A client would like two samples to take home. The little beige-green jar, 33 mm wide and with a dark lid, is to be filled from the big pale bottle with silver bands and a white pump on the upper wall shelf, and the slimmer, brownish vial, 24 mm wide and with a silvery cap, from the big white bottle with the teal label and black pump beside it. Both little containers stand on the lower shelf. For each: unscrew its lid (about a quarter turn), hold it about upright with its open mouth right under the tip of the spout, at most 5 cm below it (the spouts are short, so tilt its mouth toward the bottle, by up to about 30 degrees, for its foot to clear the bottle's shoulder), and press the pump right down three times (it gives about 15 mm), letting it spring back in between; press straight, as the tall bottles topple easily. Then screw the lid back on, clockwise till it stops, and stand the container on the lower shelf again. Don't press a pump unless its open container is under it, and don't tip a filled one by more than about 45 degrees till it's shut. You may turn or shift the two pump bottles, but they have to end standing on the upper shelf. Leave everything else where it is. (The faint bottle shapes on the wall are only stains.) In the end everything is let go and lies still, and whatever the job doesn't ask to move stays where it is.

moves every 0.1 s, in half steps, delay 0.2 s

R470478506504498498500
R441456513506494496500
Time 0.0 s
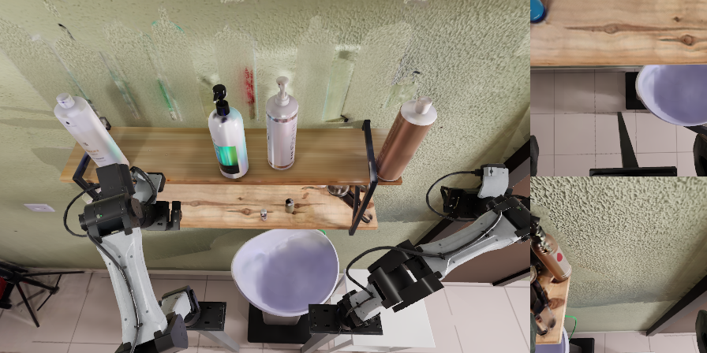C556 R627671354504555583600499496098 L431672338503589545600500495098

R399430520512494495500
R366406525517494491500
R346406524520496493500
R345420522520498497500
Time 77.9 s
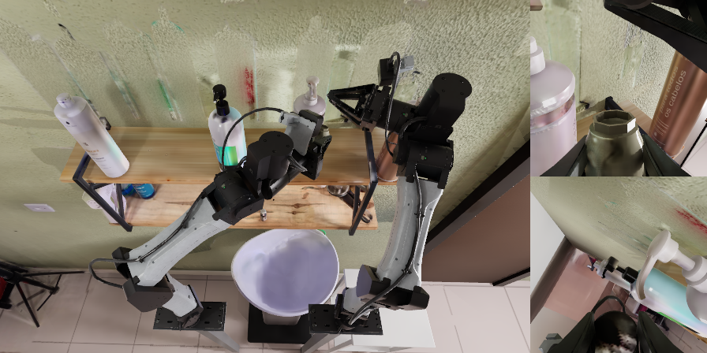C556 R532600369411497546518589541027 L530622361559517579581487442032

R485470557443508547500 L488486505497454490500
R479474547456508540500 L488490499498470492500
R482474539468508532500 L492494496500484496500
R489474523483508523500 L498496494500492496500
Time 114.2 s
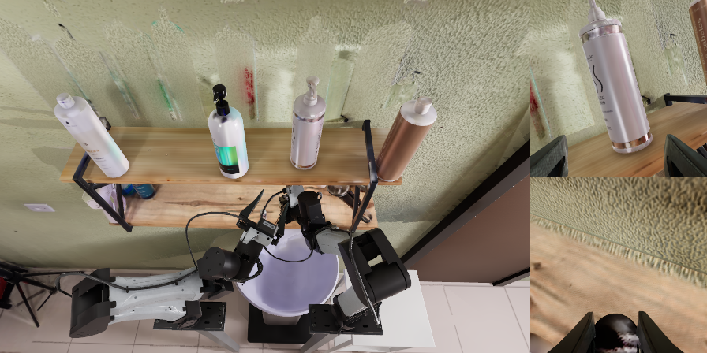C556 R512725381457546578589506545027 L503652338547464580588525460062

R538550500489514483500 L505488490502508496500
R538550502491514483500 L502492494
R538550502491514483500 L500494498
R538550500489514481500
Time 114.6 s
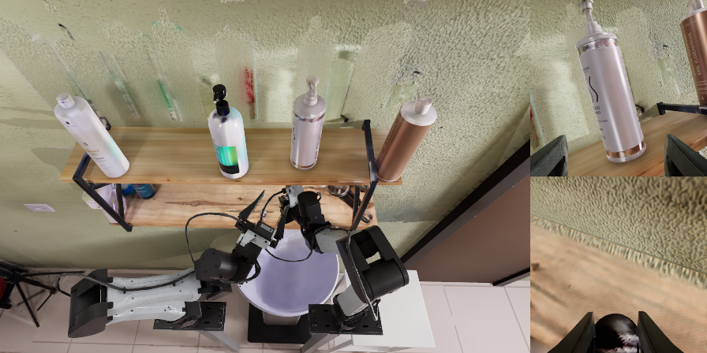C556 R512725381457546578589506545027 L504651336550462578587525457062

R534542500491512483500
R524528497495510488500
R516520497496506492500
R508514494498502494500
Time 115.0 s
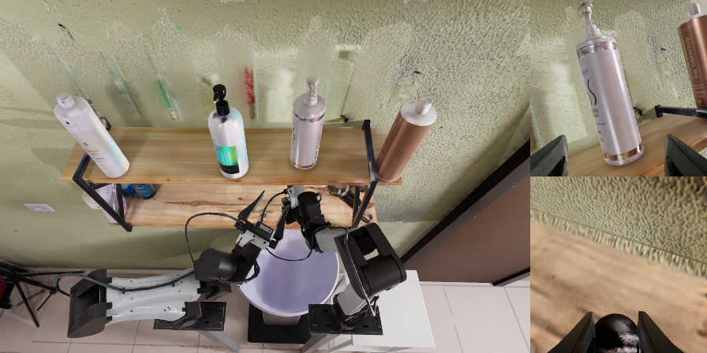C556 R515730382464550578591503540027 L504650336550461577586524456062

R504510494
R500506496
hold
hold
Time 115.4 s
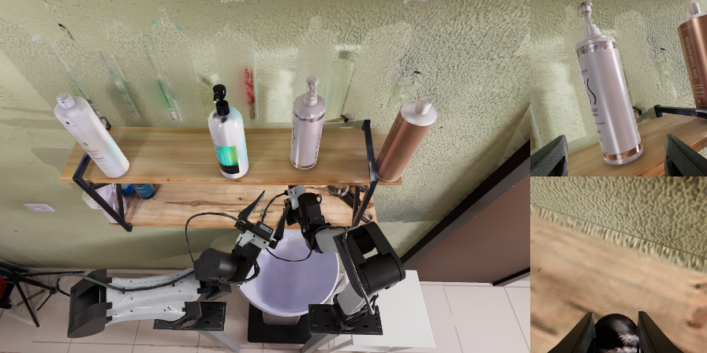C556 R517731382466552579592500539027 L504651336551462577586524455062

hold
R498500498498500502527
R498500498498500502527
R498500500500500502515
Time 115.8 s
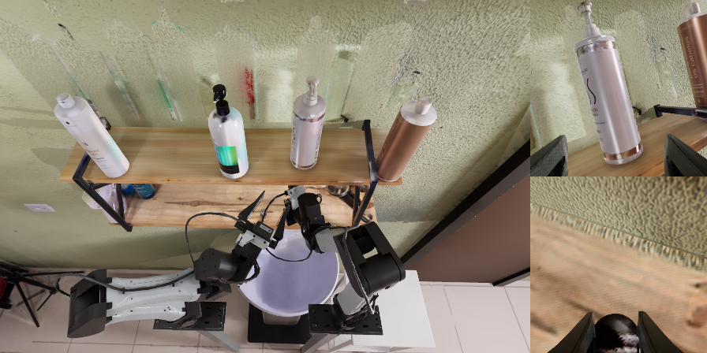C556 R517731382466552579592500539038 L504651336551462577586524455062

hold
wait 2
R507494480
R516488461
R523478447
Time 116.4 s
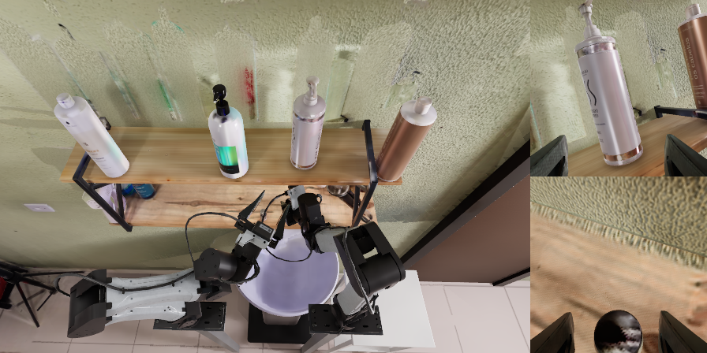C556 R517732381467553578592500539053 L504650336550461577586524455062

R525466447
R522470457
R518476465
R509484480
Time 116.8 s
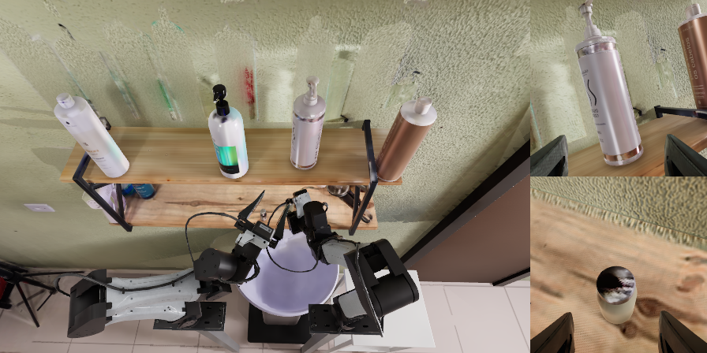C556 R521730372467553578592500538053 L504650336550461577586524456062

R503490490
R500494496
R500494496
R500494496
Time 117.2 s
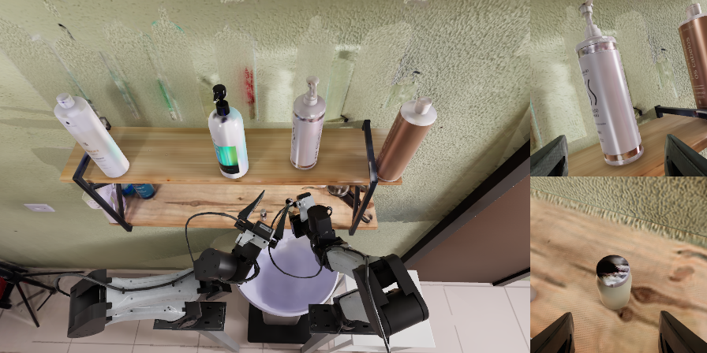C556 R523728370467552579592500538053 L504650336550461577586524456062

R500494496
R498494498
hold
hold
hold
